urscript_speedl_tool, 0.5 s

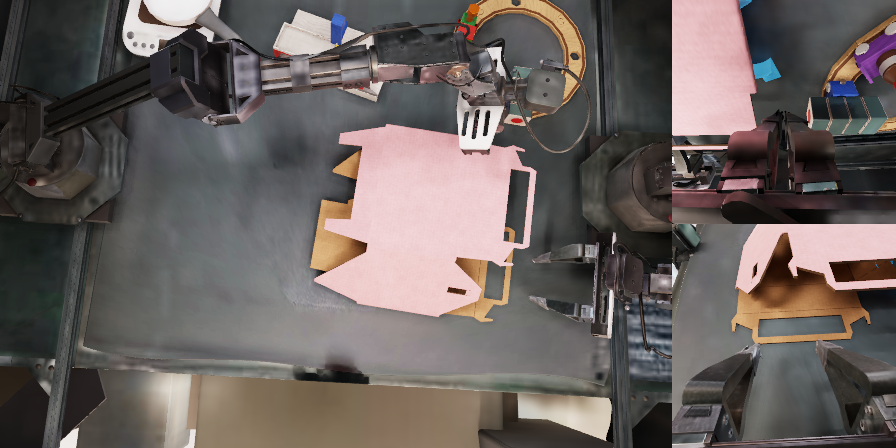R 321 888 93, -89 43 13, 17 5 98, 51. L 253 840 323, 49 87 -9, 18 0 98, 0. Camera 928, 1 98 20, 100 -1 0

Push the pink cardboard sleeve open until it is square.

speedl(in_tool([-0.004, 0.007, -0.001, -0.02, 0.01, -0.04]), a=5) # right
rq_move(68) # right
speedl(in_tool([0.002, 0.002, 0.000, 0.00, 0.00, -0.02]), a=5) # left
rq_move(255) # left
